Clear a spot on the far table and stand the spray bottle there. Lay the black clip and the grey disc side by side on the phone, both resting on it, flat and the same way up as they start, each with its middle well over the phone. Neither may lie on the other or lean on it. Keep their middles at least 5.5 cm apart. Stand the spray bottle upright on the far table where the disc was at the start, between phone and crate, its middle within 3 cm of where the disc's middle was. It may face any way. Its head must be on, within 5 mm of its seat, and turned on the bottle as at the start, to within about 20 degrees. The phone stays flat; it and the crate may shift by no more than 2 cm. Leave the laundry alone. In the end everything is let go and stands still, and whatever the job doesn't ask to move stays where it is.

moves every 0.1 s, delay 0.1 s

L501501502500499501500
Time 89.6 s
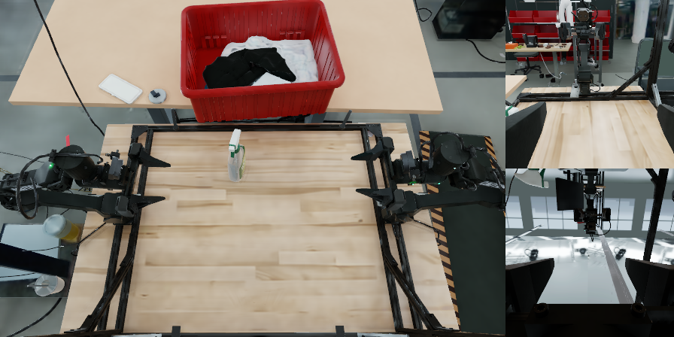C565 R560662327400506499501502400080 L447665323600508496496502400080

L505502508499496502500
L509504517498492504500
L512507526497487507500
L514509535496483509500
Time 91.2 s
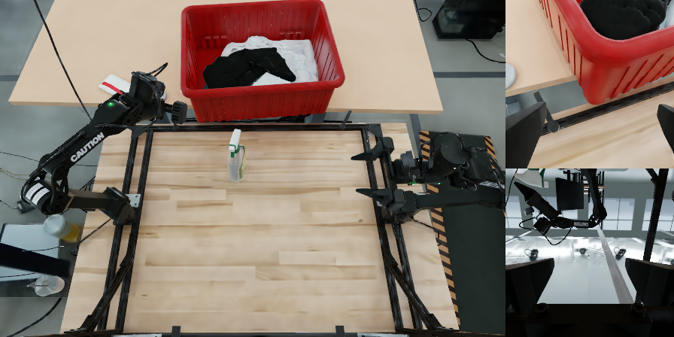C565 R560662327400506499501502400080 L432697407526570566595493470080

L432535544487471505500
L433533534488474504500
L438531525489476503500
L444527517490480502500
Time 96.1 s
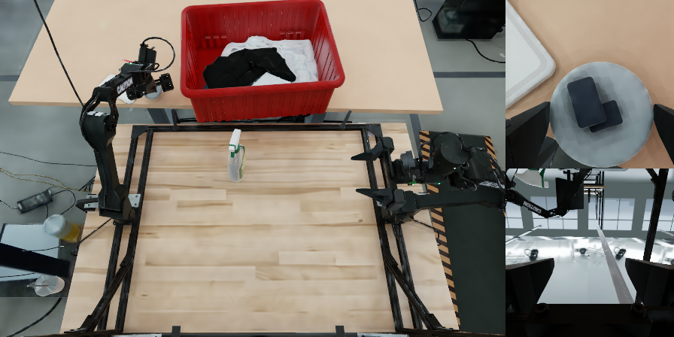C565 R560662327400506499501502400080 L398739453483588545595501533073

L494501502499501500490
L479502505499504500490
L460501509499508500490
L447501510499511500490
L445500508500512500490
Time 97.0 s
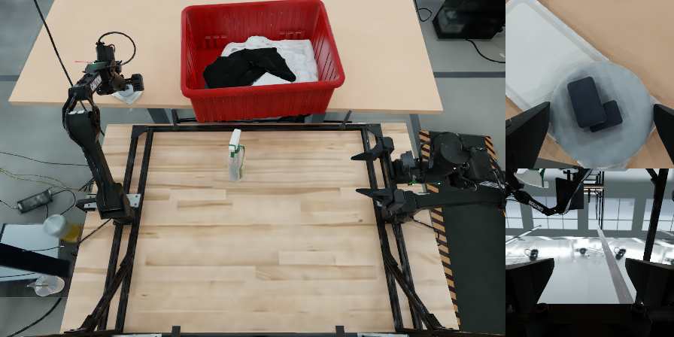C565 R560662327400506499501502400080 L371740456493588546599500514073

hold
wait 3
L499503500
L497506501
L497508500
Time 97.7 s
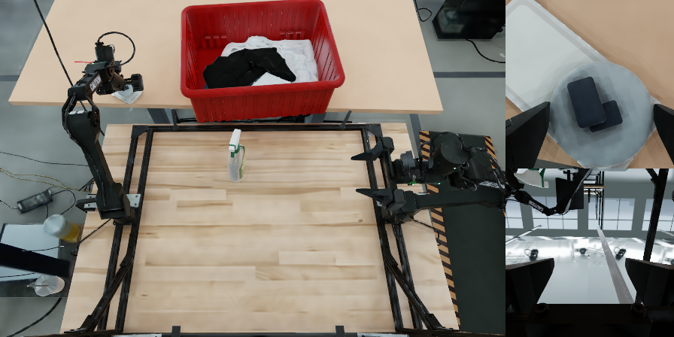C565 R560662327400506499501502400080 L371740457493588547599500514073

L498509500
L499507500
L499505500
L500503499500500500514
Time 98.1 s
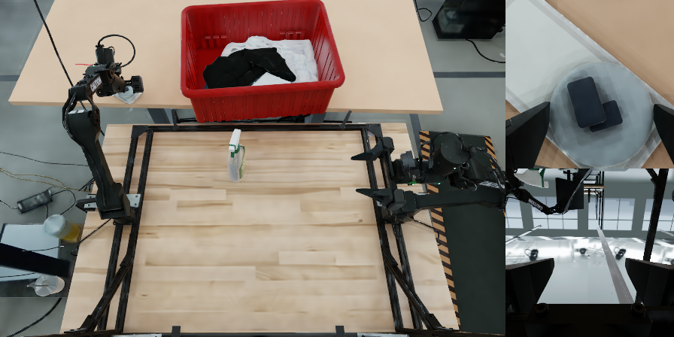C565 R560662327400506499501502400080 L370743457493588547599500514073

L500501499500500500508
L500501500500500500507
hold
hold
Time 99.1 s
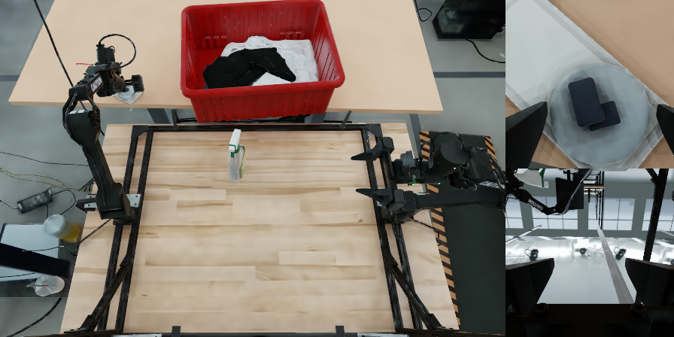C565 R560662327400506499501502400080 L370742457491588546598500519079

L496493501500485500500
L492493504500485500500
L491493505499488500500
L491494505499491500500
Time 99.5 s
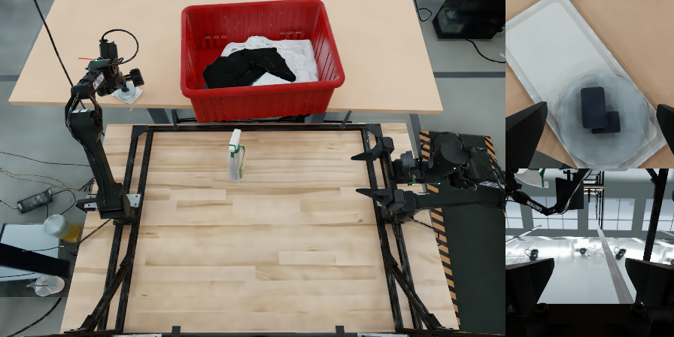C565 R560662327400506499501502400080 L368739458481588544592501538079

L495497503500495500500
L498499501
hold
hold
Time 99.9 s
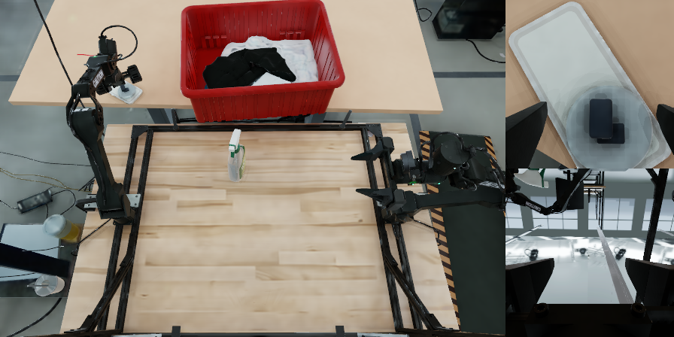C565 R560662327400506499501502400080 L367737459479588542590501544079

hold
L499504500500500500464
L500507499500500500464
L501507499500499500475
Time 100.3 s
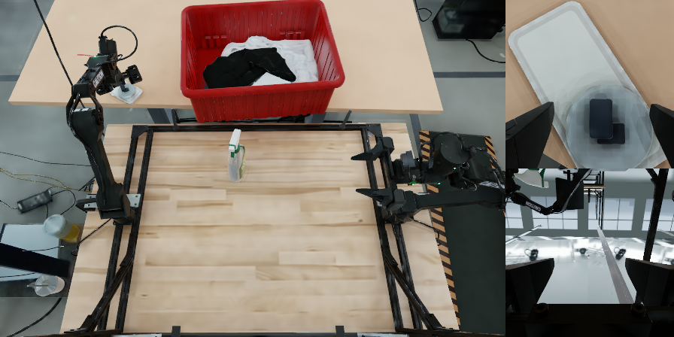C565 R560662327400506499501502400080 L367738459479588542590501544059

L501505499500499500490
L500504500500500500495
L500503500500500500460
L500502499500500500460
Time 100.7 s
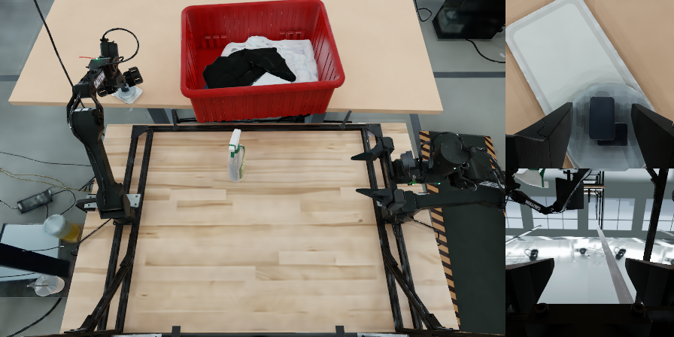C565 R560662327400506499501502400080 L367740459478588542590501545035

L501501499500500500472
L500500500500500500484
L500500500499500500484
L500500500500500500484
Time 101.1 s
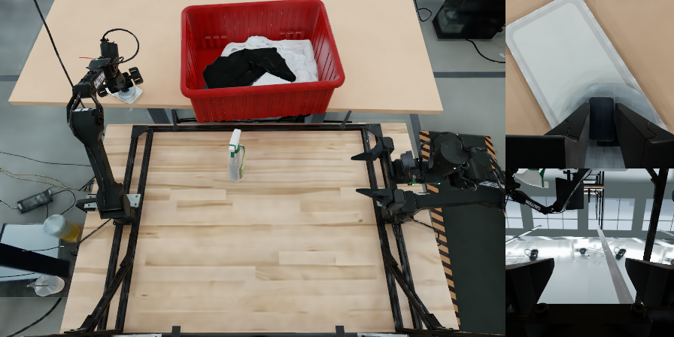C565 R560662327400506499501502400080 L367740459478588542590501545017

L500497500
L500494500
L493490505
L487487509
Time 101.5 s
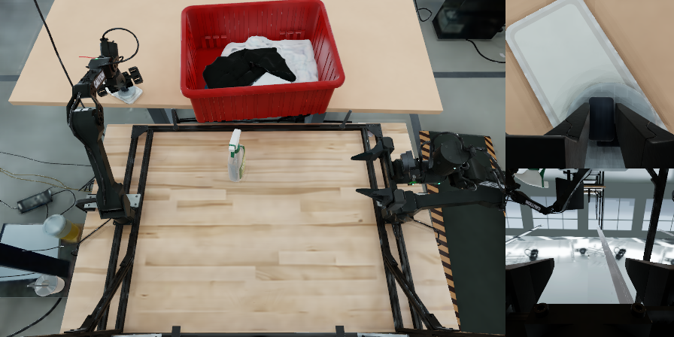C565 R560662327400506499501502400080 L366739459478588542589501545017

L490492507
L497499502
hold
hold
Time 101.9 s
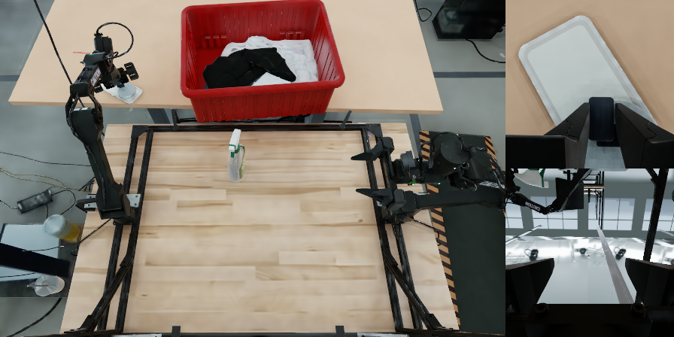C565 R560662327400506499501502400080 L363736461478588542589501545017

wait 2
L493503506499504500490
L478508517499512500490
L464513524500519500490
L468512520501517500490
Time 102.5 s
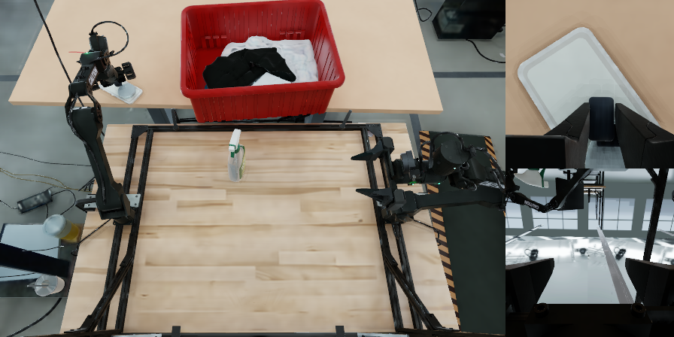C565 R560662327400506499501502400080 L358739465483588544594501535017

L484506509500508500490
L498501502
hold
hold
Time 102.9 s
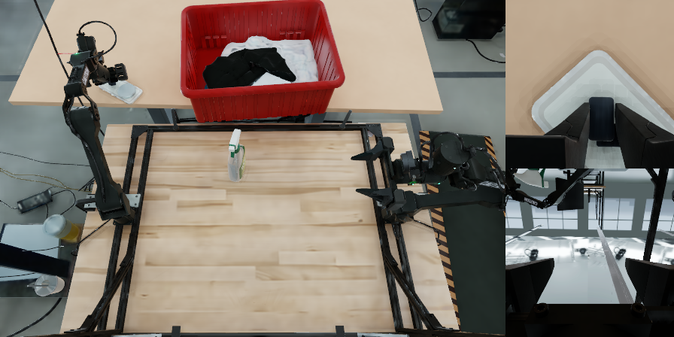C565 R560662327400506499501502400080 L352741469489588545597500524017

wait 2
L499503500
L500506500
L500506500
L500505500
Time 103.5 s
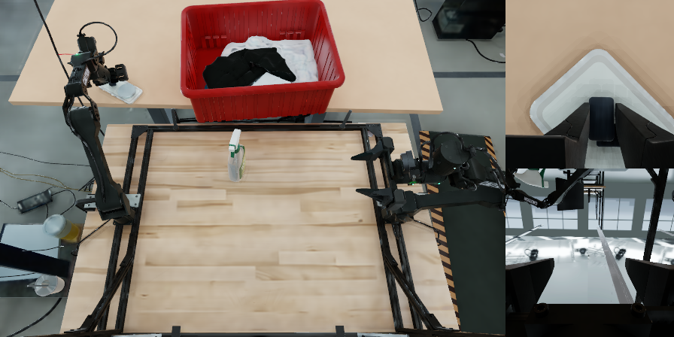C565 R560662327400506499501502400080 L352743468489588545597500524017

L500502500500500500516
L500501500500500500516
L500501500500500500514
hold
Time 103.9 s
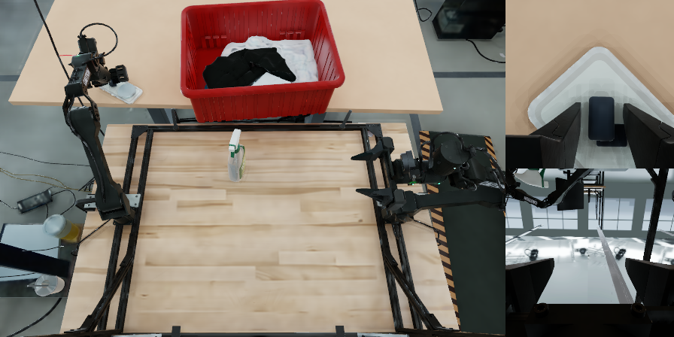C565 R560662327400506499501502400080 L352744468489588545597500524030

hold
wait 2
L501493499
L501487498501501500500
L508480487507502502500
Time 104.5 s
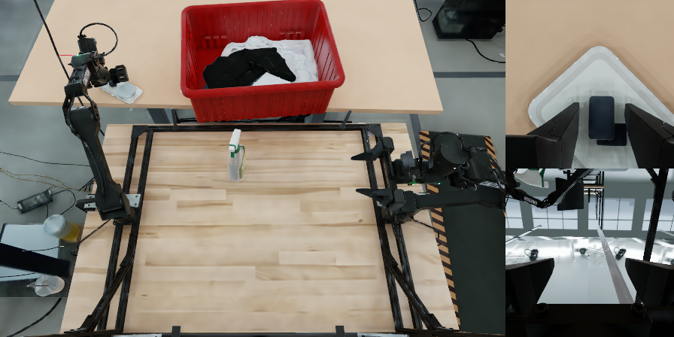C565 R560662327400506499501502400080 L352742468489588545597500524031

L514476476514502503500
L518474468518502504540
L519472465519503504540
L520471464520503504536
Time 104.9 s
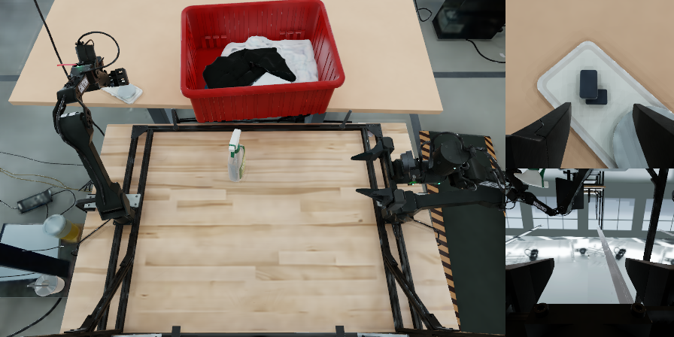C565 R560662327400506499501502400080 L357732458486578561597500522053

L521472463520503504517
L521471463520503503507
L521471463519503503500
L519472466518502503500
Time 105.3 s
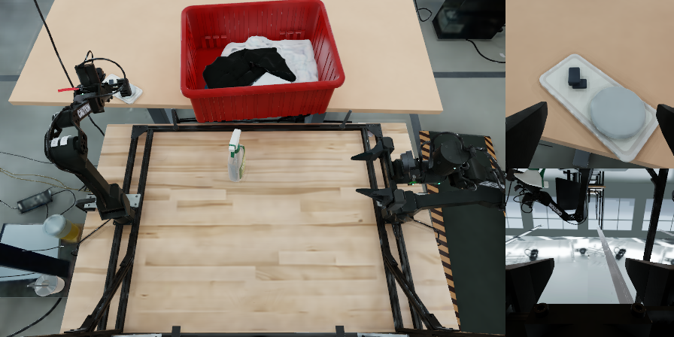C565 R560662327400506499501502400080 L366720444485557581598500518079

L518475468517502503500
L512482477512502502500
L508488485508501501500
L504495494504501500500
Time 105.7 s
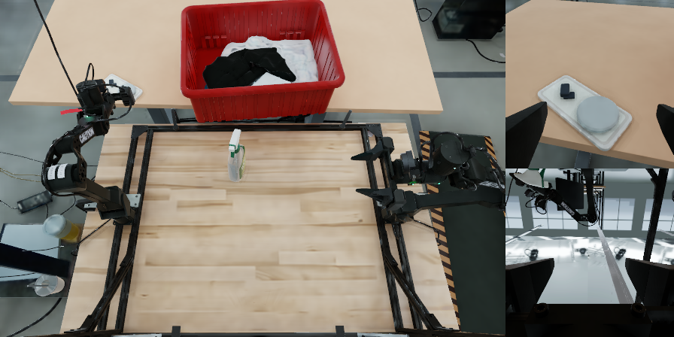C565 R560662327400506499501502400080 L372711434486539591599501515079

L502499498
hold
hold
hold
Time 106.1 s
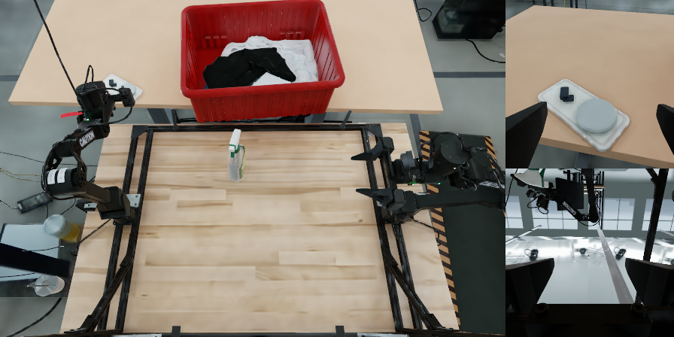C565 R560662327400506499501502400080 L373710433486537592599500515079

L504500500
L514500500500504500500
L530500499501508500500
L544500497501512501500
L558499494502515500500
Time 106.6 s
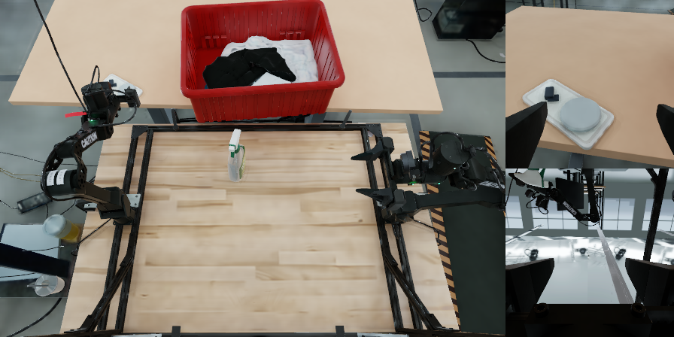C565 R560662327400506499501502400080 L381711432493536593600500508079

L567499488502518500500
L575498481502521500500
L579499474502523500500
L581500465503524499500
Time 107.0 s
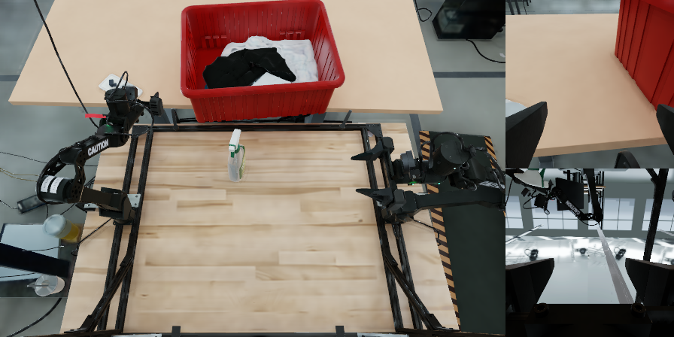C565 R560662327400506499501502400080 L409710427518534592598500481079

L581500456503526499500
L577500449503526499500
L572500443503526499500
L564500438502526498500
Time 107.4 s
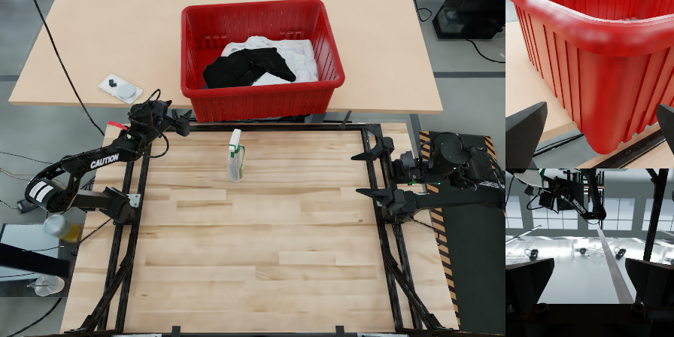C565 R560662327400506499501502400080 L441710410550530581585500448079

L555500435502525498500
L546500435502523498500
L538501437502522498500
L529502442501520498500
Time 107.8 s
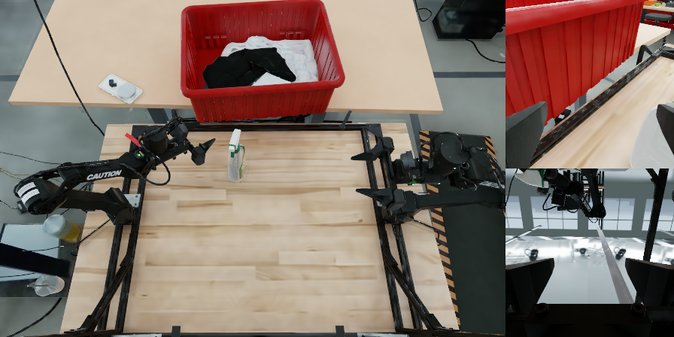C565 R560662327400506499501502400080 L463710384576526560562500422079

L522502448501517499500
L515501458501514499500
L510500469500510499500
L505500482500506499500
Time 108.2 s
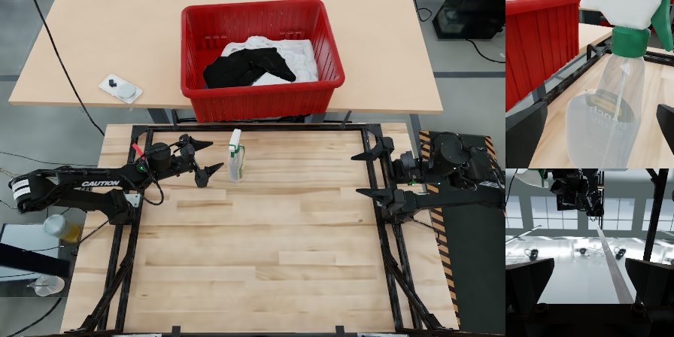C565 R560662327400506499501502400080 L472710366588523542543500410079

L502500492
hold
hold
hold
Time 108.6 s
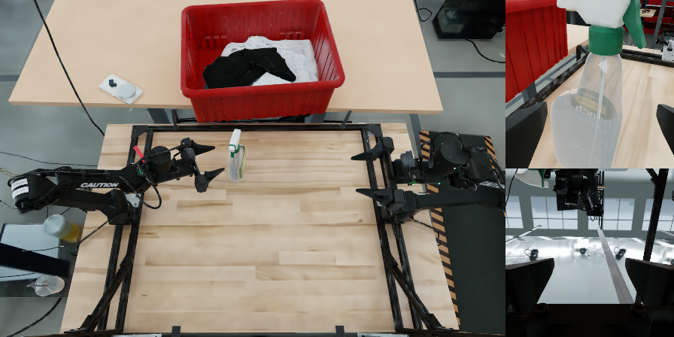C565 R560662327400506499501502400080 L472711362589523539540500408079

hold
L505500501
L510500503
L513499504
L513500504
L513500505
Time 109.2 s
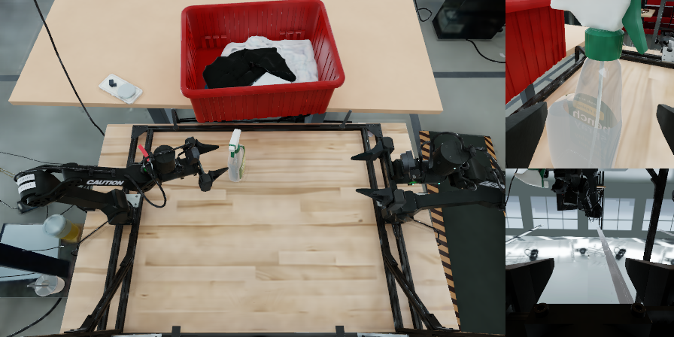C565 R560662327400506499501502400080 L476711363589523539540500408079

L514500504
L513500504
L513500505
L513500505
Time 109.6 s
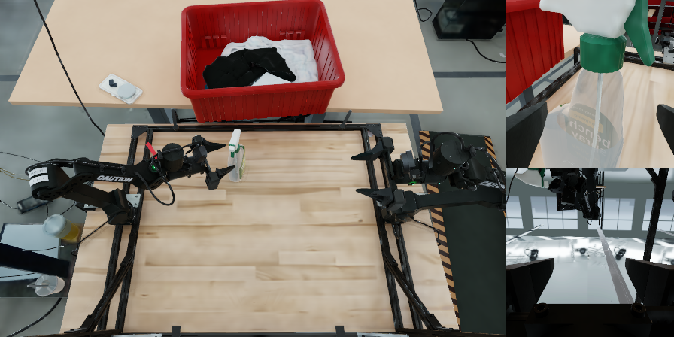C565 R560662327400506499501502400080 L481711365589523538539500408079

L513500505
L511500504
L510500504
L507500503
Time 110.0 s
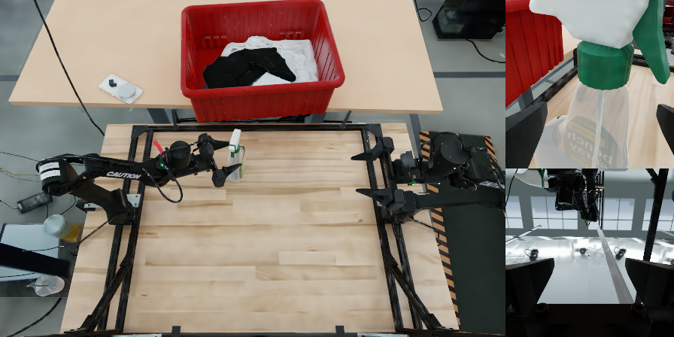C565 R560662327400506499501502400080 L486711367589523539540500408079

L505500502
L502500501500501500460
L501500501500501501460
L500499501500500500460
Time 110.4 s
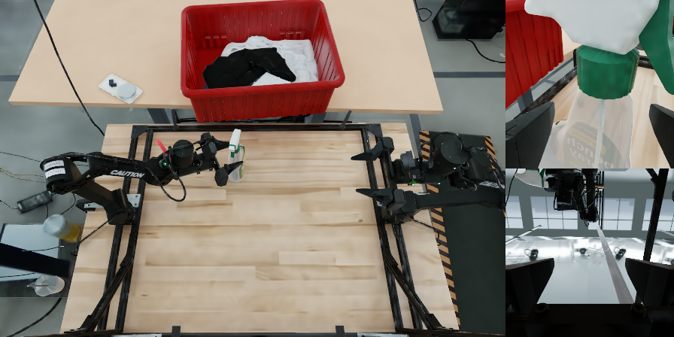C565 R560662327400506499501502400080 L488711368589523538539500408058

L501499500500500500460
L500500500500500500460
L500499500500500500460
L500500500500500500460
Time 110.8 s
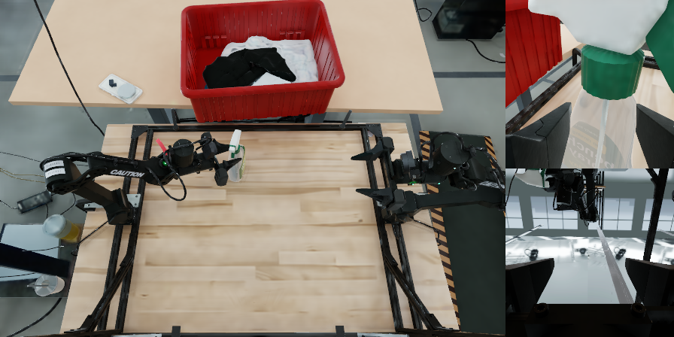C565 R560662327400506499501502400080 L488711368589524538539500408043

L499493501
L499487501
L484478509500494500490
L470473516500489500490
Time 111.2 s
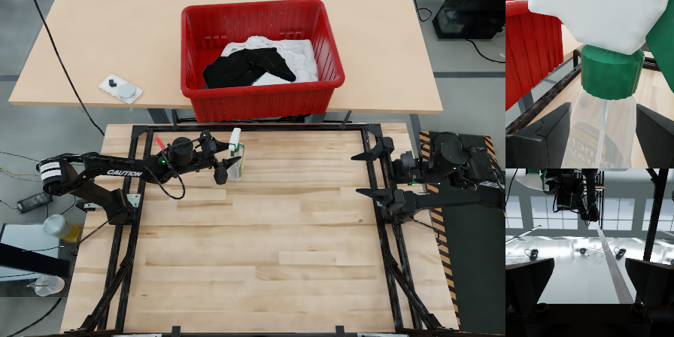C565 R560662327400506499501502400080 L487708368589524539540500408043

L459470522500486500490
L456470524500486500490
L455468524500486499490
L455468524500485499490
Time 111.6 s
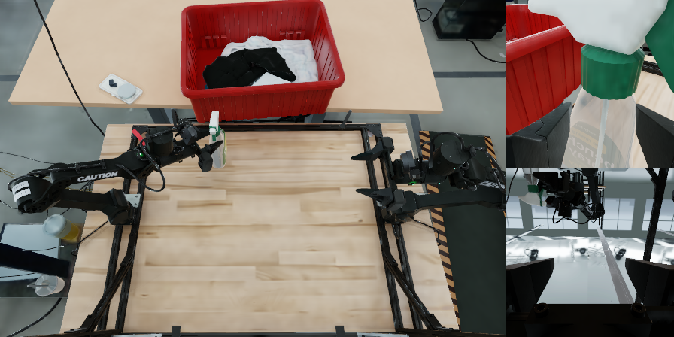C565 R560662327400506499501502400080 L471696377580524555556501417043

L454468524500485500490
L454468524500485500490
L454469524500485500490
L455469523500485500490
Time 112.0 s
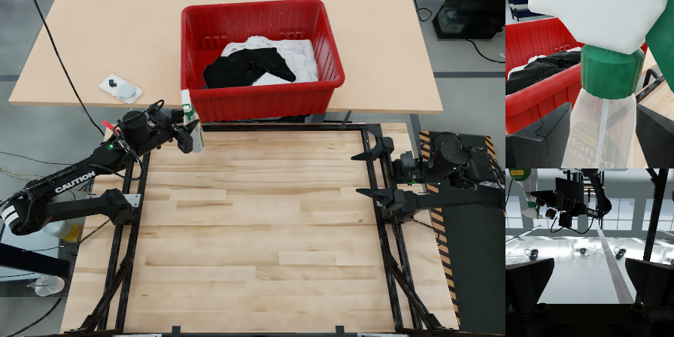C565 R560662327400506499501502400080 L452684386567524571573500431043

L458471521500487500490
L460473520500488500490
L472480514501491500490
L482487509501494500490
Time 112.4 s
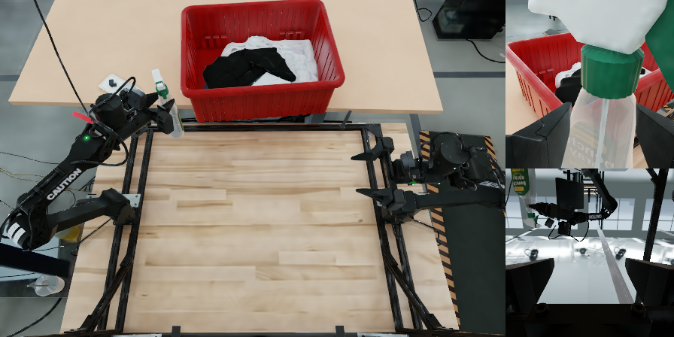C565 R560662327400506499501502400080 L436672395553524581584500446043

L493494504
L497497502
hold
hold
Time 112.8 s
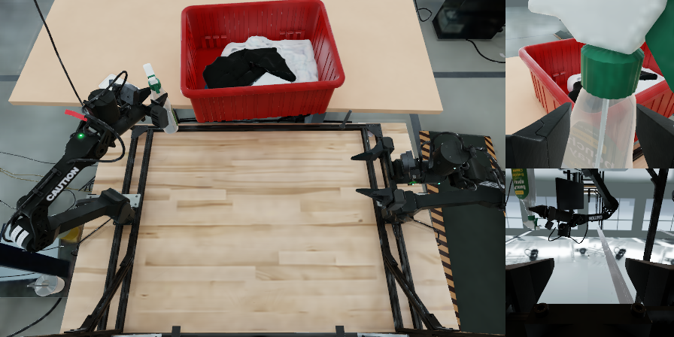C565 R560662327400506499501502400080 L432670396550523584586500449043

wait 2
L500500504
L499502516500497500490
L499505532500493500490
L496509547500490500490
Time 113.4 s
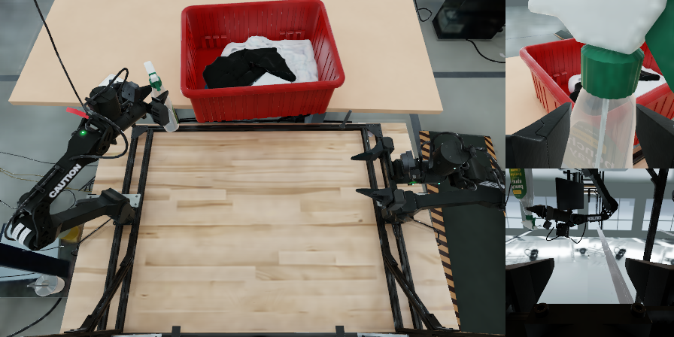C565 R560662327400506499501502400080 L432671400548523585587500451043

L490515559500488499490
L484521567501487499490
L477527569501486500490
L471532567501486500490
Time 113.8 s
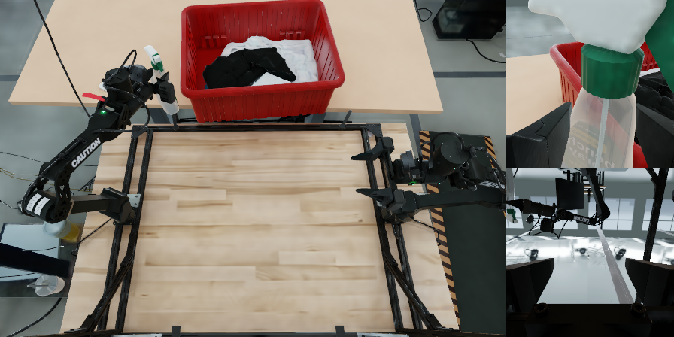C565 R560662327400506499501502400080 L427678425533523592594500466043

L465535562500486500490
L464536553500488500490
L466533542501490500490
L472527530501492500490
